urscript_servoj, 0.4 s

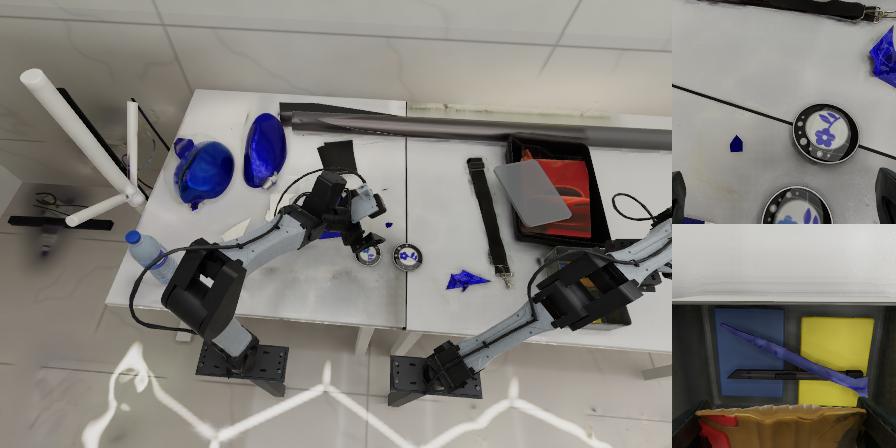R joints -59 128 125 -79 1 30, 238 -629 129, 6 -13 -99, -100 -3 -5, 72. L joints -31 90 56 -7 30 25, 318 -61 149, 30 -77 -57, -94 -35 -1, 93. Camera -137 0 931, 50 3 -87, 8 -100 0
servoj([-1.0290, 2.2421, 2.1837, -1.3757, 0.0163, 0.5191]) # right
rq_move(67) # right
servoj([-0.5389, 1.5672, 0.9777, -0.1252, 0.5321, 0.4307]) # left
rq_move(13) # left

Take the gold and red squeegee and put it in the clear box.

servoj([-1.0581, 2.3612, 2.2044, -1.3459, 0.0029, 0.5027]) # right
rq_move(95) # right
servoj([-0.4978, 1.4902, 0.9276, -0.1855, 0.5738, 0.4684]) # left
